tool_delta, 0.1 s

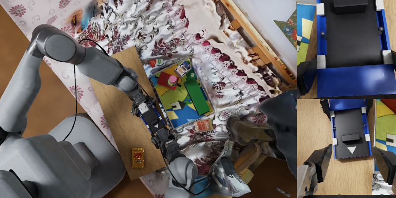R 29 1166 -91, -26 87 42, 90 5 44, 58. L -23 1280 -7, 28 85 -45, -84 0 -54, 88. Camera 1390, -1 100 5, 100 1 0

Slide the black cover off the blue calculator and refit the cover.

R497500507500497494499 L500500500500500500459
